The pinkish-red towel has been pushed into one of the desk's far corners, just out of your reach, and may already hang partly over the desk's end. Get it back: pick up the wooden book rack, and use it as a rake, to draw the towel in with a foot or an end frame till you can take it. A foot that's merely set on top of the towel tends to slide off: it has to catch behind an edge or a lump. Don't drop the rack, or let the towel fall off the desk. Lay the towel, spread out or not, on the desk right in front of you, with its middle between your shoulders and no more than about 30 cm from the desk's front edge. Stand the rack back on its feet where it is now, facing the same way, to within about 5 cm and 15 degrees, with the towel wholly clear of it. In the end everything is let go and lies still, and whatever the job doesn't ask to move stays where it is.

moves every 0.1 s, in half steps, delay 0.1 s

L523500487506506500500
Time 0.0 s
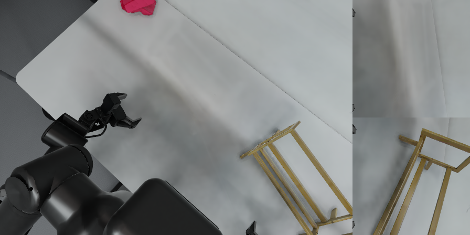C577 R585725202535559572590501455107e497663118 L464724313569559542552500415107e389664217

L545500474508514500500
L561500462510520499492e466484534
L563498462511520500492e460484546
L564504454510522502494
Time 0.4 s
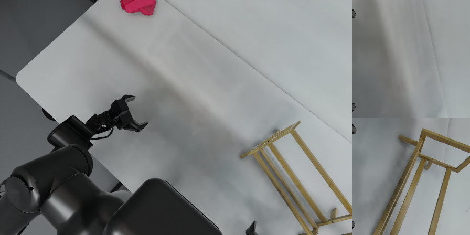C577 R585725202535559572590501455107e497663118 L473724309573556540544506411103e387663220

L543500470506514500500
L545498474507514499495
L555498470511518500495e489504538
L568498461511520498500e492508544
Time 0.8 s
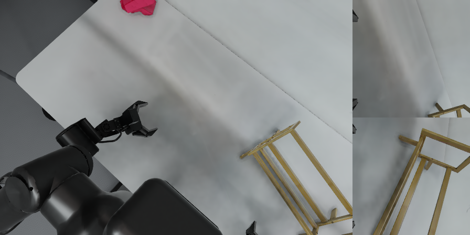C577 R585725202535559572590501455107e497663118 L483724302576554535534512407097e385663225

L543498473507514499500
L543498473507514499495
L555498470511518500495
L568498464513520499500
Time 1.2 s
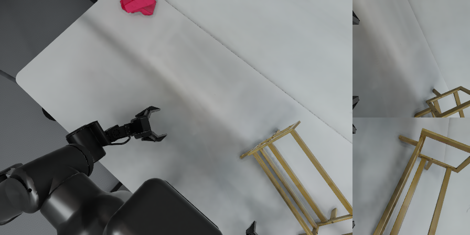C577 R585725202535559572590501455107e497663118 L493724296580552529523519404092e384665231

L545498477507512499500
L543498476507512499495
L553500469511516500495
L566498462511520500500
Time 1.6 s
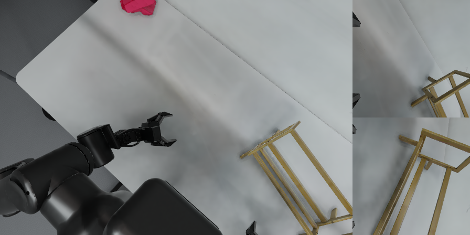C577 R585725202535559572590501455107e497663118 L504724290583550524512526404088e387669236

L545498477507514499500
L545496477507514499494
L555500468511516500494
L566496462511520498500
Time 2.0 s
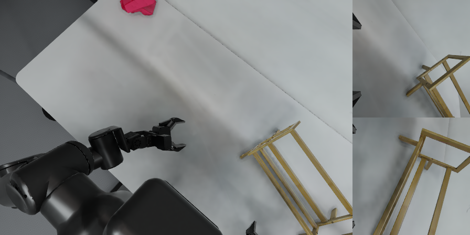C577 R585725202535559572590501455107e497663118 L514724284585549518502532405083e390673241

L543498476507514499500
L543496479508514500495
L555500468511516500495
L566496462511520498500
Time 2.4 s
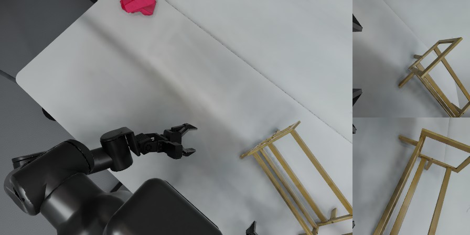C577 R585725202535559572590501455107e497663118 L525723277587548511490540409076e397678245

L546496476507512499500
L546496479507512499495
L556500469510518499495
L568496464513520499500
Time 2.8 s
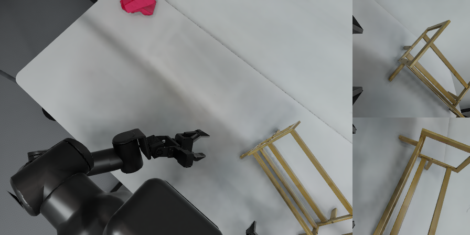C577 R585725202535559572590501455107e497663118 L535724271588547504480545413072e404682249

L545494477507512499500
L546494476507512499495
L556500469511516500495
L568494461513520499500
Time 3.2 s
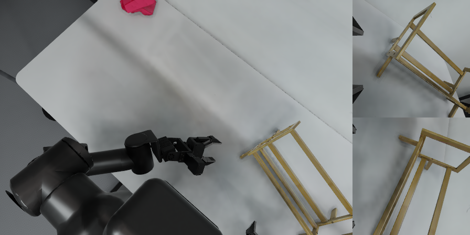C577 R585725202535559572590501455107e497663118 L544724266588547499472550418069e411685252

L545494477507514499500
L545494477507514499494
L556498469511516500494
L568494461511520498500
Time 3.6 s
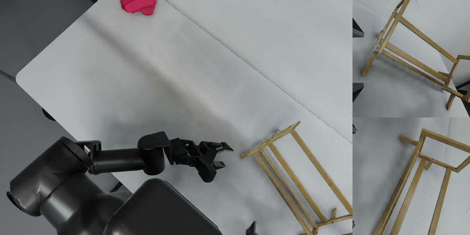C577 R585725202535559572590501455107e497663118 L555724259587548492462556427062e421689256

L546494476507514499500
L546500482510514499500
L559504475513520499500e561500541
L563502474513522499500e567496547
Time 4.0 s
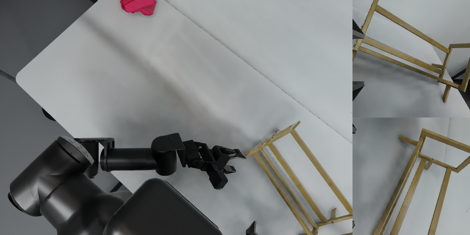C577 R585725202535559572590501455107e497663118 L564724254586549485455560434061e431690259

L558506489517522498494
L551514493516522499494
L542516498514520500500
L528506501507512499500
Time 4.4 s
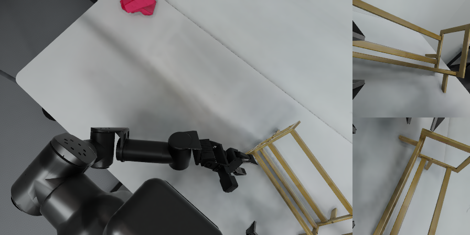C577 R585725202535559572590501455107e497663118 L575727251583550477446566448056e442689267

L521508505507510499500e530486535
L518514505507510499500e529484539
L517514509508510500500
L513510507506508500500
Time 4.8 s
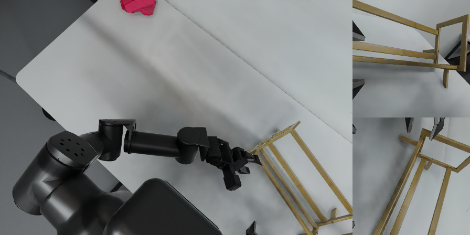C577 R585725202535559572590501455107e497663118 L579729252582551473443569456056e449686273

L511508503506508500500
L511506503504506499500
L511506503503506500500
L510506502503506500500e519486523
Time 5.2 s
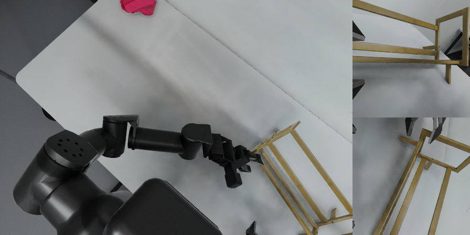C577 R585725202535559572590501455107e497663118 L581731253580552471440570461056e452685276

L510506502503506500500e519486526
L505504506
L501500504
hold
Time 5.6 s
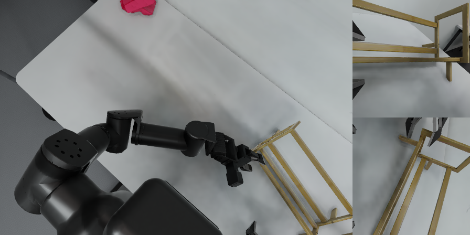C577 R585725202535559572590501455107e497663118 L582732253579553469439571464056e455683278

hold
L514508495500500500495
L526518489500498500495
L534520484500500500489
L532518484500500500492
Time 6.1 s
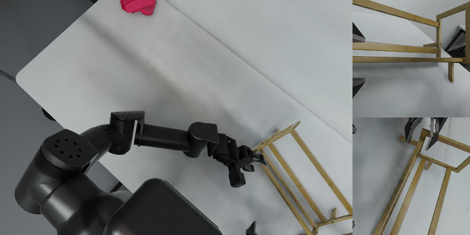C577 R585725202535559572590501455107e497663118 L585735252579553470439570463050e459682277

L529514490501500499495
L523510489e531486504
L516508493e525486509
L514506498503500500490
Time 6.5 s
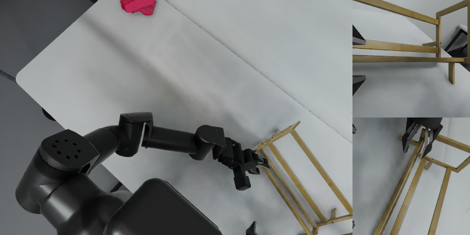C577 R585725202535559572590501455107e497663118 L590738250580552470440571463044e465681275

L514506498500500500490
L513504496500500500494
L511504498
L511504495
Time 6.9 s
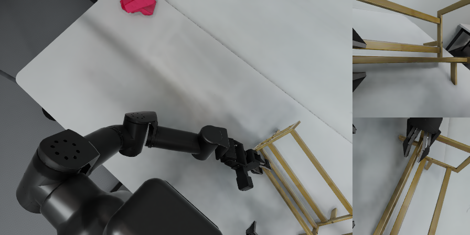C577 R585725202535559572590501455107e497663118 L592739249580553470439571464035e469680275

L510506493e520488506
L509502495e514488512
L504500502503500500464
L503498503500500500464
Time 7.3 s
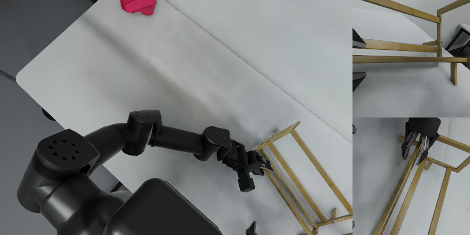C577 R585725202535559572590501455107e497663118 L594740248580553470439571464029e471678276

L501500499500500500477
L500500500500500500489
L500500500500500500489
L500500500500500500489
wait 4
L500478500
L500458500
